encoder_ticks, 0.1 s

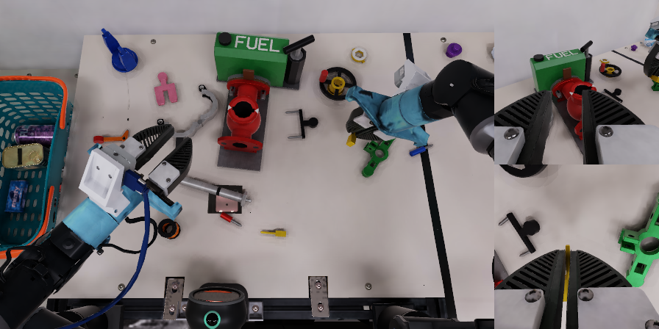R joints -4 101 -70 22 56 13, 365 -227 75, 17 30 -94, -41 -85 -34, 3. L joints -24 65 -19 27 -30 -21, 300 101 195, 78 -58 -22, -59 -81 2, 27. Camera 106 -15 709, 28 1 -96, 0 -100 -1
2004,3200,1254,2299,2684,2191,3,1776,2787,1831,2360,1703,1806,27

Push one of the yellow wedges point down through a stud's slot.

2052,3172,1292,2332,2671,2304,0,1781,2825,1832,2426,1651,1821,27
